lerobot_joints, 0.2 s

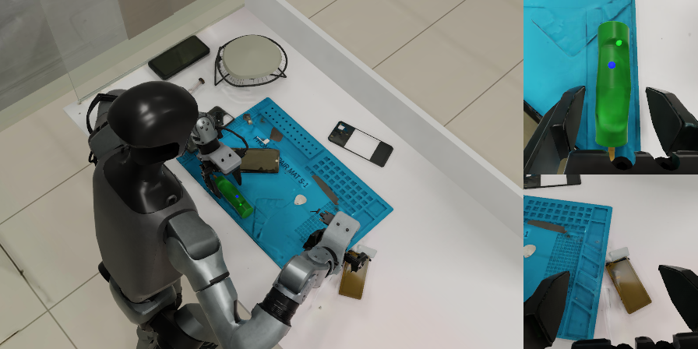R joints 1 -62 -35 -31 73 65 4, 270 -256 145, 73 19 -66, 24 -97 0, 79. L joints -44 60 -44 -32 -26 50 -46, 198 48 43, -2 -59 -80, -100 0 3, 53. Camera -201 -585 1284, 33 42 -85, 79 -62 0
{"right_j1.pos": 0.8, "right_j2.pos": -62.2, "right_j3.pos": -34.6, "right_j4.pos": -30.7, "right_j5.pos": 73.5, "right_j6.pos": 65.3, "right_j7.pos": 4.1, "right_grip.pos": 97, "left_j1.pos": -43.9, "left_j2.pos": 60.2, "left_j3.pos": -44.4, "left_j4.pos": -32.5, "left_j5.pos": -26.4, "left_j6.pos": 50.0, "left_j7.pos": -46.2, "left_grip.pos": 65}

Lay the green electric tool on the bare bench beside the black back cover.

{"right_j1.pos": 0.8, "right_j2.pos": -62.2, "right_j3.pos": -34.6, "right_j4.pos": -30.7, "right_j5.pos": 73.5, "right_j6.pos": 65.3, "right_j7.pos": 4.1, "right_grip.pos": 97, "left_j1.pos": -42.0, "left_j2.pos": 59.1, "left_j3.pos": -46.7, "left_j4.pos": -29.7, "left_j5.pos": -23.7, "left_j6.pos": 46.5, "left_j7.pos": -45.1, "left_grip.pos": 66}
